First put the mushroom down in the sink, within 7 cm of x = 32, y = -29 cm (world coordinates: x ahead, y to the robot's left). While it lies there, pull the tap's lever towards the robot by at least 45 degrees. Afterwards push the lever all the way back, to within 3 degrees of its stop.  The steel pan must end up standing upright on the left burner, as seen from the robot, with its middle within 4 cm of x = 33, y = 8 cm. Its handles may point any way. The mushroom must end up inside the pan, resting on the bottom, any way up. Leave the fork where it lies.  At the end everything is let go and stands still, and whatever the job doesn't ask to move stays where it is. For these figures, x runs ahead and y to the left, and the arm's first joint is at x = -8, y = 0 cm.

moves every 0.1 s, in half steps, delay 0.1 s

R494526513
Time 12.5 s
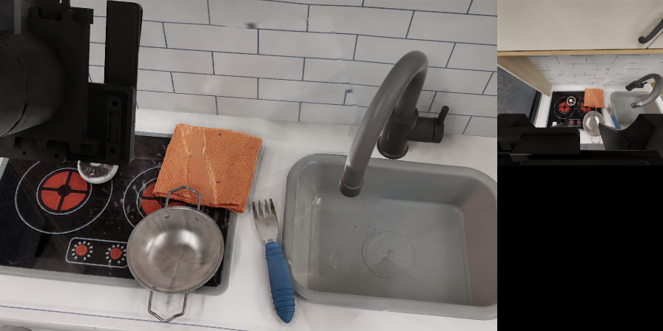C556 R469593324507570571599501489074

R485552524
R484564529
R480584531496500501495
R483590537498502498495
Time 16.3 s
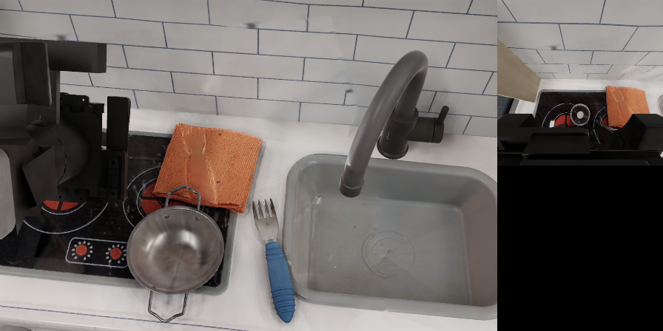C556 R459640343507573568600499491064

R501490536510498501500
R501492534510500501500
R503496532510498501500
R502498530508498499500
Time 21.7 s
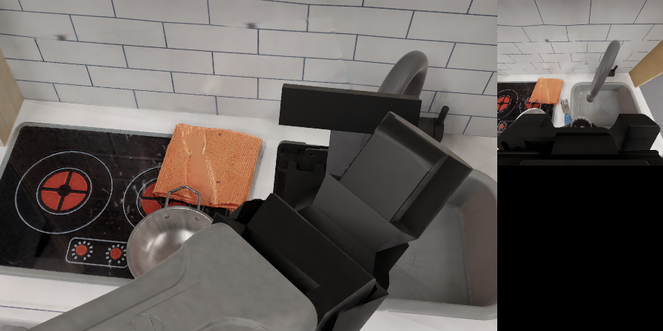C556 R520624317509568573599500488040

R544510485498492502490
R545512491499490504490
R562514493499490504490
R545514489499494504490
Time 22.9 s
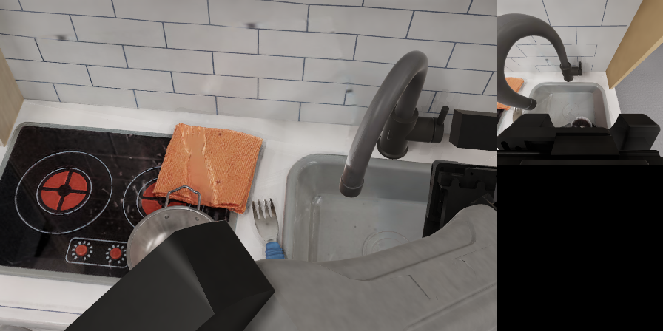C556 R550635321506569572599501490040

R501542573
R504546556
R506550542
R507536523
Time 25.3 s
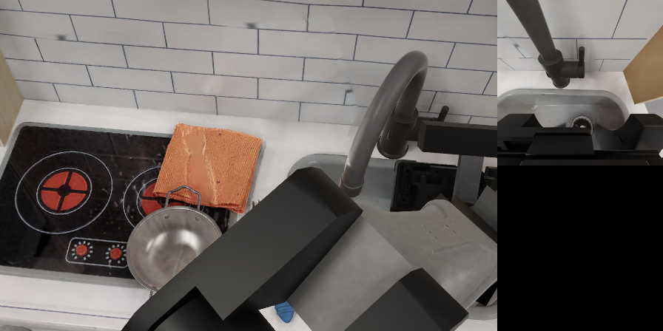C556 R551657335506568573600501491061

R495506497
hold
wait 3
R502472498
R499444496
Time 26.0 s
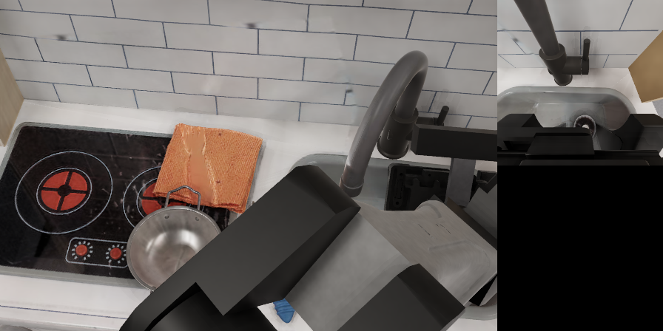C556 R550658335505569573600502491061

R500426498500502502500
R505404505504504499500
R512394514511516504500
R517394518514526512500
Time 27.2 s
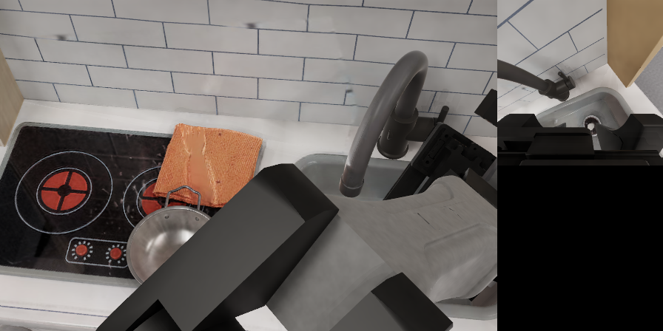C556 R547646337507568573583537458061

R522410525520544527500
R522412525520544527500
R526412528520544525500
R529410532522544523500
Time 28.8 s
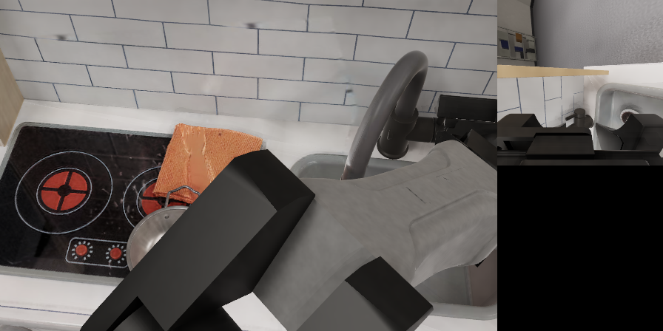C556 R552632350526565572493575435061

R514500526508508501500
R511494521506504497500
R509498517506502497500
R506502515
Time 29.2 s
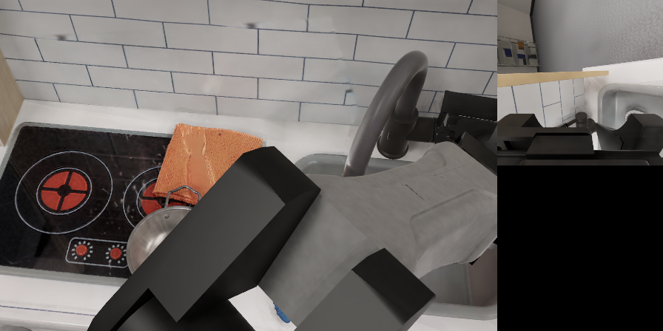C556 R553633352528564572488577437061

R506506515
R506510513
R504510512
R503506508
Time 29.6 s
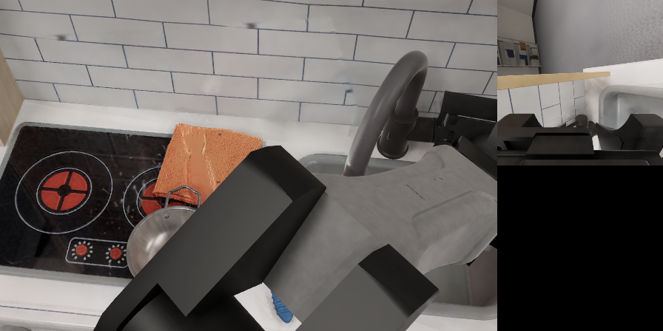C556 R554635354529562573488578438061

R501504506
R501504504
R501504504
R501504504
R501502504
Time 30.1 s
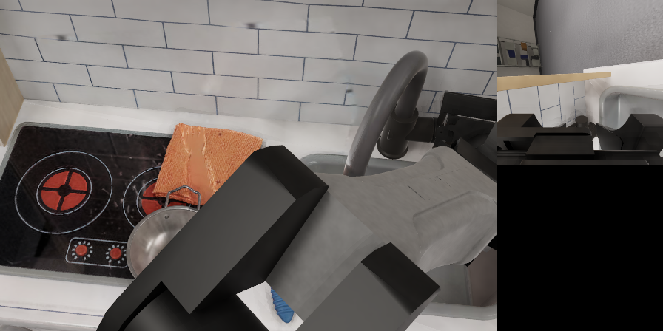C556 R554635354529562573488578439061

hold
hold
hold
hold
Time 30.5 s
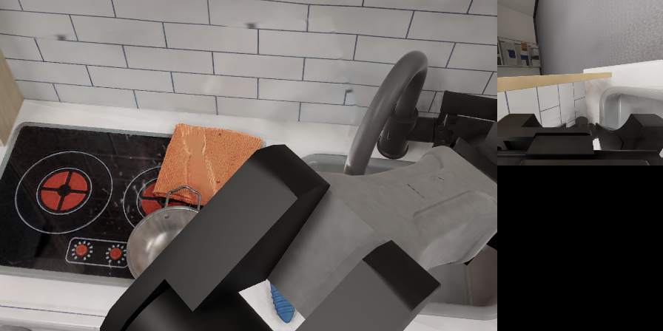C556 R554635355529561573489578439061

hold
R497500494498498498500
R497500492
R496502484
R495502479
R495502477
R490502475
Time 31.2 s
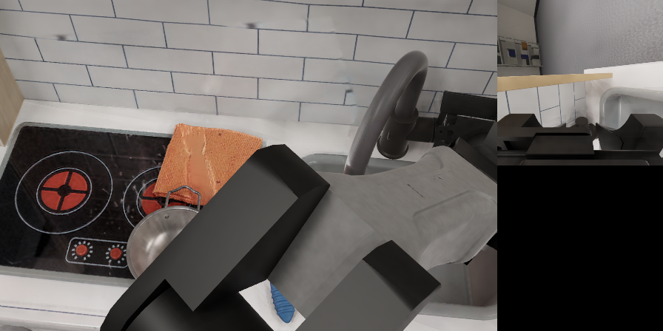C556 R554636355529561574490579439061

R489502467
R489504463
R489502465497498505489
R489502469495498505489
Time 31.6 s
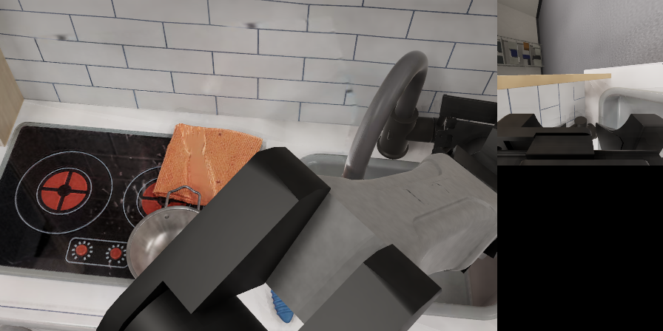C556 R554635354530560575491579440057

R490506471495498505483
R490512471493500505490
R492506475495500505478
R493506477495502505493
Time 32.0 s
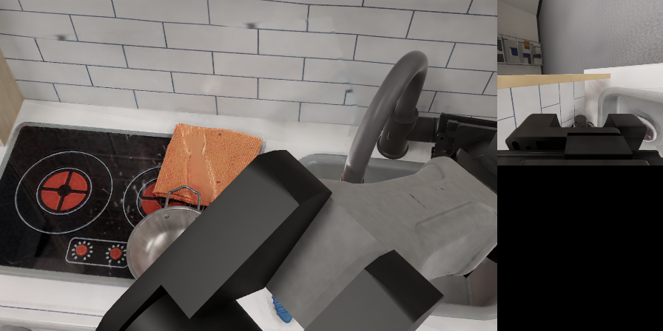C556 R554636352529560574492579439029

R497496482498502502493
R498496484498502502507
R499488492
R499484494
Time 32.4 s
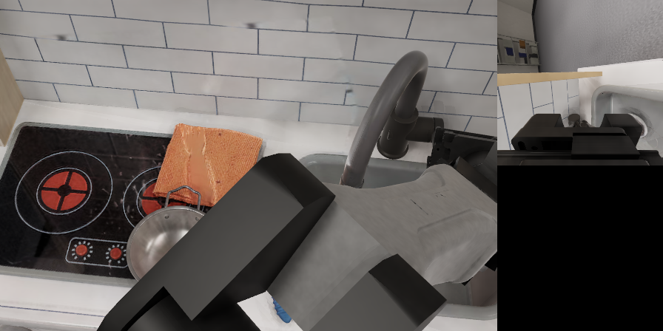C556 R553638350528562573490577438022

R502486498
R504486501
R505486505
R505486505
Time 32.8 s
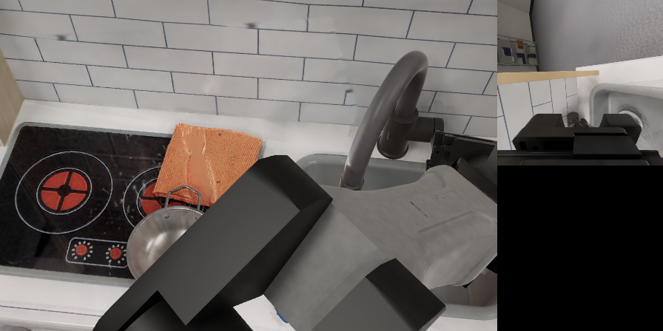C556 R552637349527564572489577437021

R505488505
R505488505
R505490505
R505492505
R503492506
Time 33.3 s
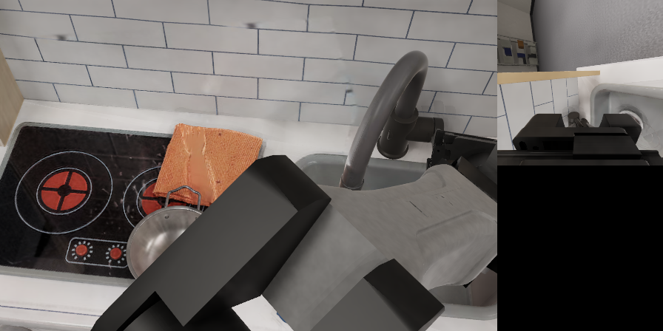C556 R552637349527563572489577437021

R503492506
R505492505
R503492506
R503494504
R503494504
R500496502
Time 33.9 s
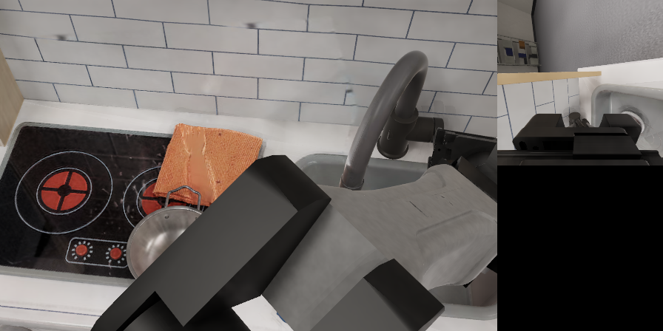C556 R553636349528563573490577438021

hold
hold
hold
hold
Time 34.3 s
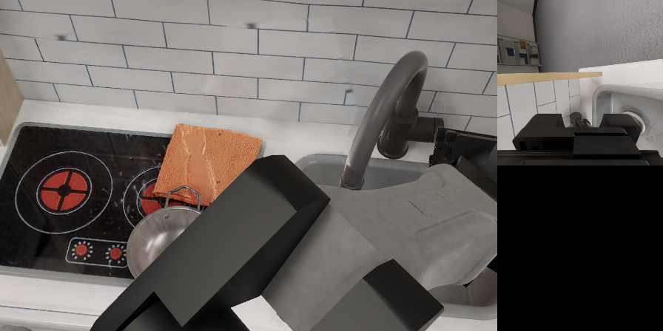C556 R553636350528562573490578438021

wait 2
R499496504
R499492506
R500484512
R500478514
R500476516
R501476520
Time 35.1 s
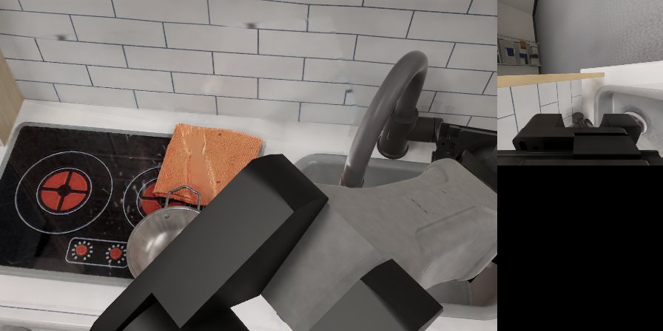C556 R554634350528562573490578438021

R500478524
R500482526
R497492521
R498502512
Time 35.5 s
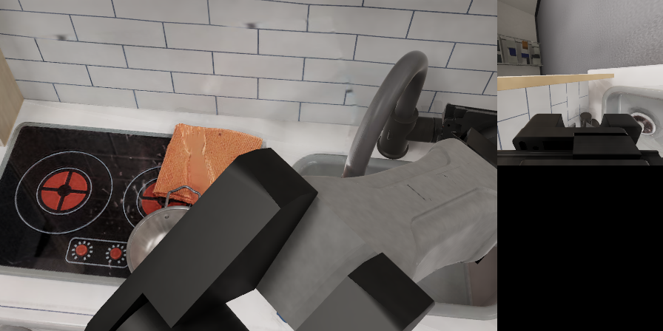C556 R554630353529561574491578439021

R497510507
R497512505
R497512505
R497512505
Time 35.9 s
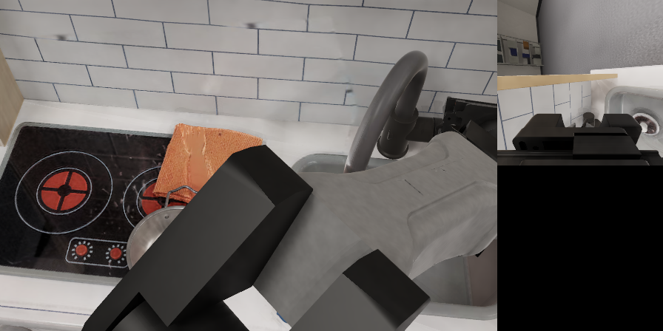C556 R554629353529561574491579439021

R497514505
R497514505
R496516503
R496516503
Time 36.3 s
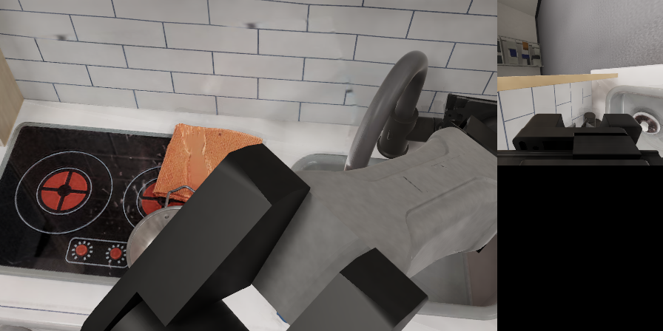C556 R554628354529561573491578439021

R496516501
R496516501
R496516501
R498512498
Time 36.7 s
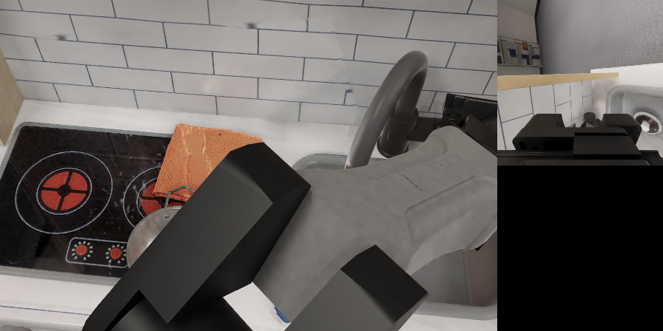C556 R554629354529562573490578438021

R501506496
R501500496
R501498496
hold
R503496504500500500507
R501492510500500500507
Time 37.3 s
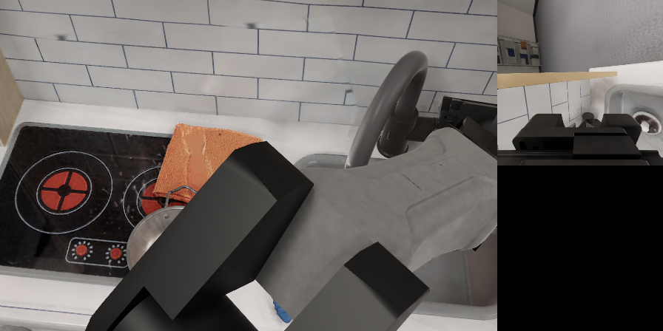C556 R554630355528562573490578438023

R502490514
R502492514498500500505
R498496514498500502505
R498496516
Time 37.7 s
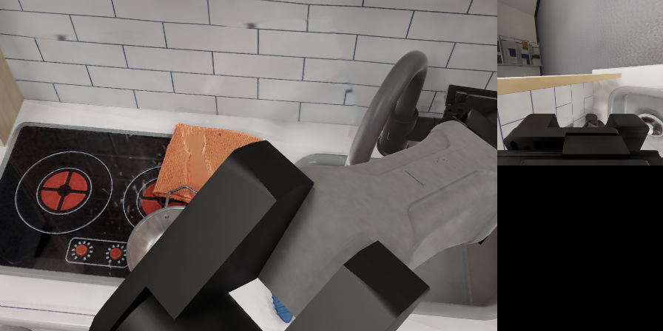C556 R555629356529561574490578438033

R496498517
R496498517
R498500514
R497502510
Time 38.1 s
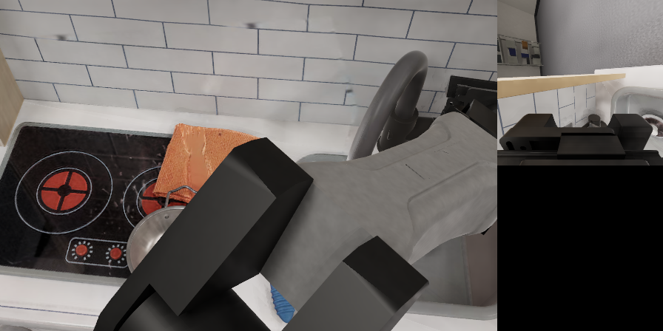C556 R555628357528561574490578438035

R497502508
R497502507
R497502507
R497502507
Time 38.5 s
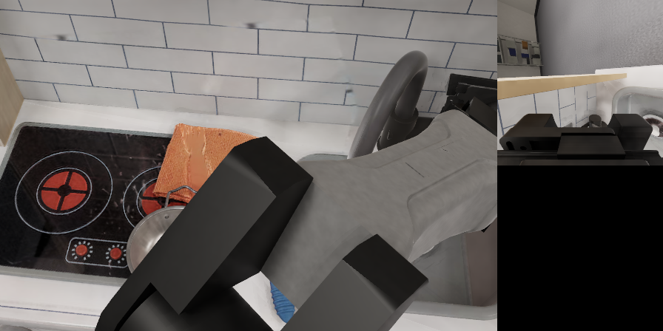C556 R555628358528562573490578438035

R497502507
R497502505
R497502505
R497502505
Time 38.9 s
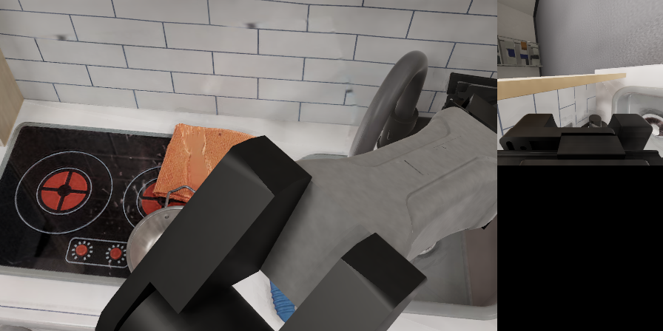C556 R555628358529562573489578438035

R497502505
R497502505
R497502505
R497502505
R497502505
R497502505
R496482499
R495460491
R493448465
R489438437
R491438439
R490438421501490494500
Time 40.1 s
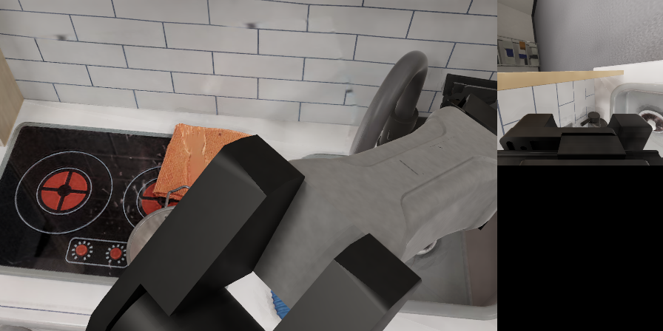C556 R553627356528563572488577437034

R498444403500486486500
R496460402498484486500
R495466398497476480500
R489466398496466474500
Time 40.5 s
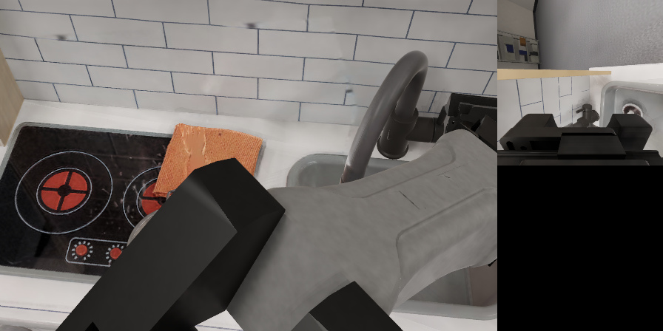C556 R552623346527563573494577436034

R484468415497470478500
R478468408496464474500
R474468403496460470500
R458472395493454467500
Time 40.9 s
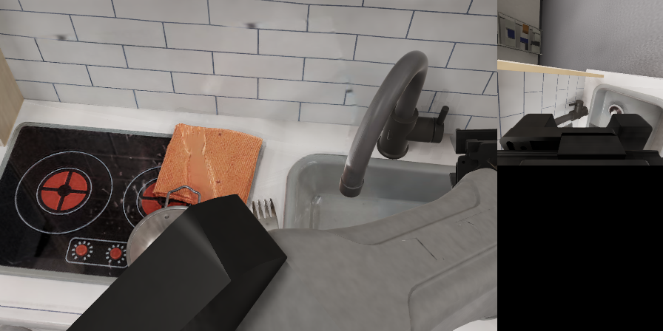C556 R551622336522562575511575435034

R452472394493452465500
R437474404493450465500
R425476414495448464500
R412482424493448465500
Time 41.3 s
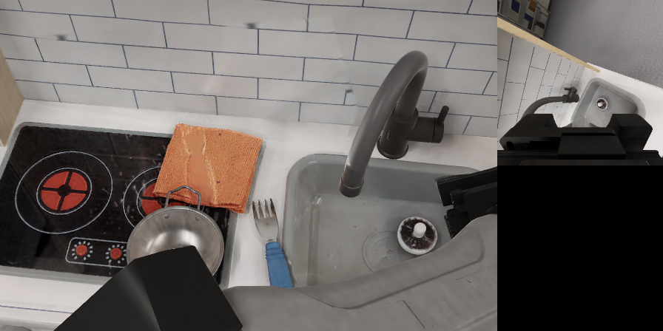C556 R545621324516562577536569437034

R405484431493450465500
R430484448496464474500
R429486454498464474500
R422490461498462472500
